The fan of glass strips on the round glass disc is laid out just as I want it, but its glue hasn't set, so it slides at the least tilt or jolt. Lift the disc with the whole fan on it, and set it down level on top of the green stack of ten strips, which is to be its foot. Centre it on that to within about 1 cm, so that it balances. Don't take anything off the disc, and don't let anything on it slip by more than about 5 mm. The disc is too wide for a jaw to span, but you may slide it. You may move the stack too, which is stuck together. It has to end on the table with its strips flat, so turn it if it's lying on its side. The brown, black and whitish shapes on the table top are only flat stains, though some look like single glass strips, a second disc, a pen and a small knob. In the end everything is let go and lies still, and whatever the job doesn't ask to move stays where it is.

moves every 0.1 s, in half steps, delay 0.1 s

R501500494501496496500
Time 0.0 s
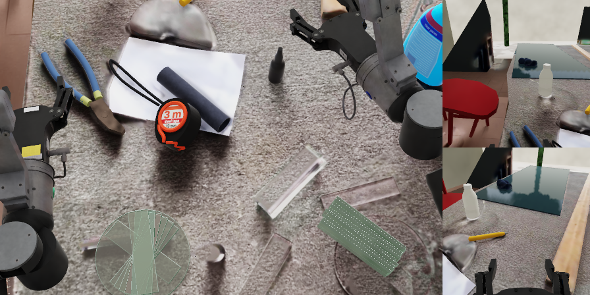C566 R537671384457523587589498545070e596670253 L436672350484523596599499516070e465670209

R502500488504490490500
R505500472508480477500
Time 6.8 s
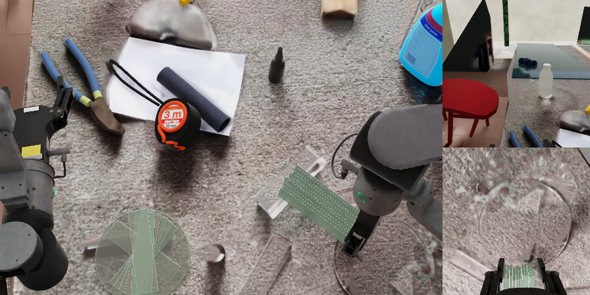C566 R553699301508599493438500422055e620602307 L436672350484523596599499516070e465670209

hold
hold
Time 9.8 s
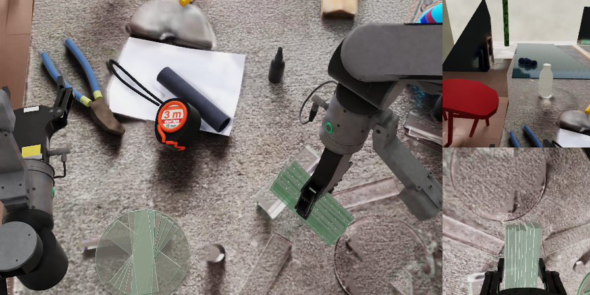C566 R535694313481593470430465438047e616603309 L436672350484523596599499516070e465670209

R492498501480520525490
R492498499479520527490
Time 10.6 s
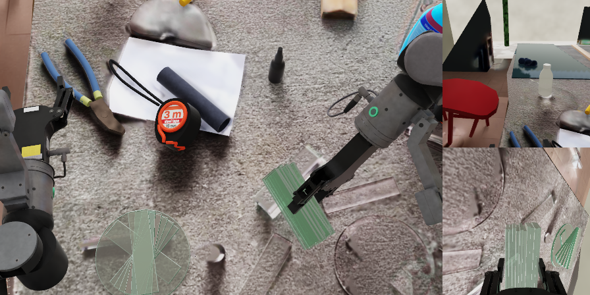C566 R530694311437566459441425470047e629612299 L436672350484523596599499516070e465670209

R495506495486516526490
R497510495489514520490
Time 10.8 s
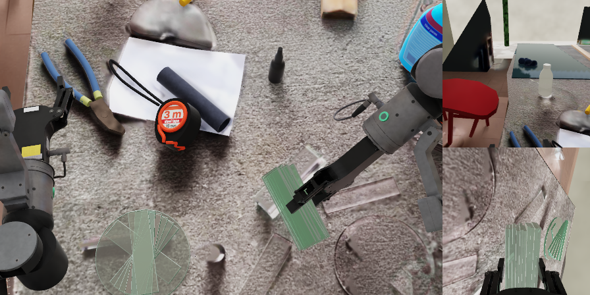C566 R530695311431560460445420475047e630614298 L436672350484523596599499516070e465670209

R496510497492510513490
R498512498495506507490
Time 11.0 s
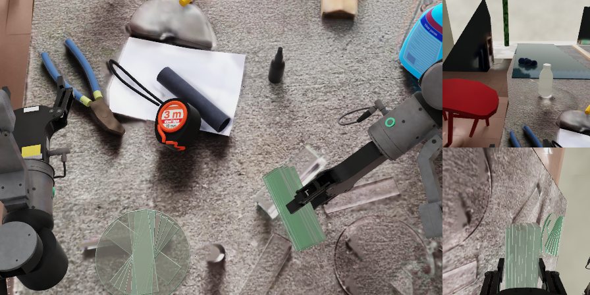C566 R530696310427556461448417479047e630615297 L436672350484523596599499516070e465670209

R496506499497504506490e495498505
R494504497e495496507
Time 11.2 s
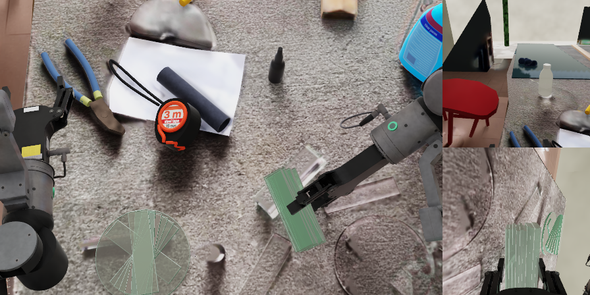C566 R530697310425554461449416481047e630616297 L436672350484523596599499516070e465670209

R496500501
R497498504
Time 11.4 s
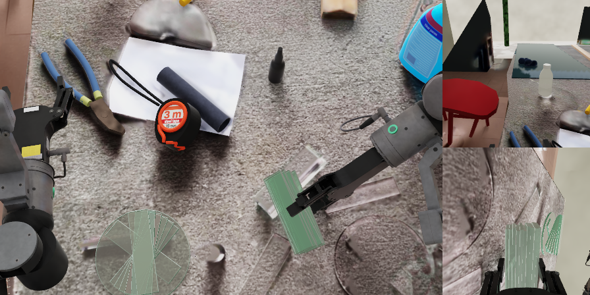C566 R530697310425553461450416481047e630615297 L436672350484523596599499516070e465670209

R499500504502500500508
R501500504
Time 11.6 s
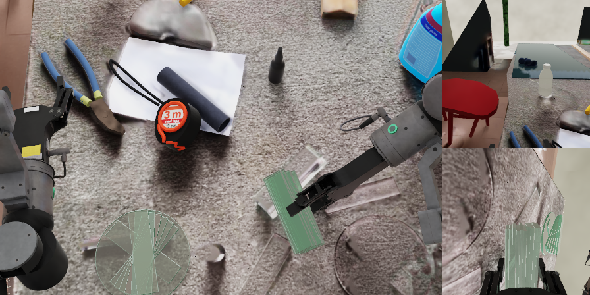C566 R530697310425553461450416481047e630615297 L436672350484523596599499516070e465670209

R503500505503500494514
R507500505504500490500
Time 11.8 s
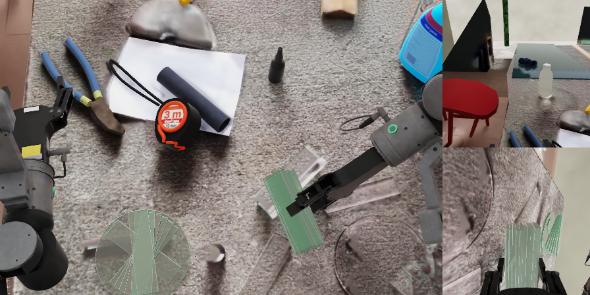C566 R530698310426555462448417480051e630615297 L436672350484523596599499516070e465670209

R510496504507500485500
R517498507510500477492
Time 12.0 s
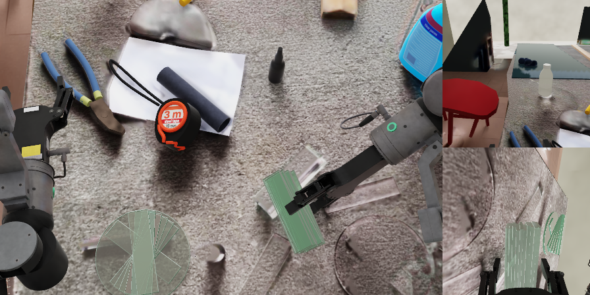C566 R531697311428559463444420479060e631614297 L436672350484523596599499516070e465670209

R519496507510500475492
R515492507508500477495
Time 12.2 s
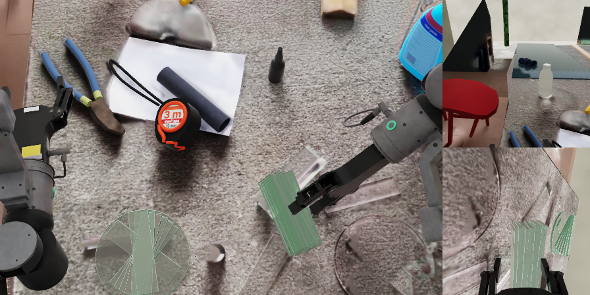C566 R533697312435567465437426476053e631612297 L436672350484523596599499516070e465670209

R515488507510498475500e499468508
R515484507510498473500e496464510
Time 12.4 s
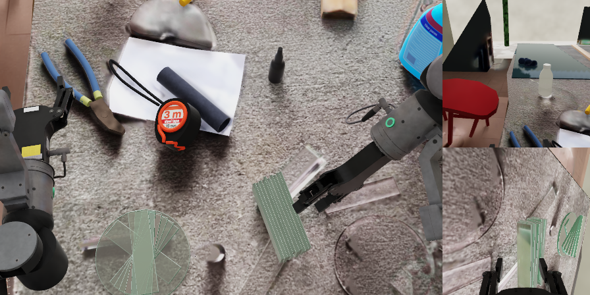C566 R535697312441574467430433475052e632609298 L436672350484523596599499516070e465670209

R513472508513498472500
R511466508513498472500
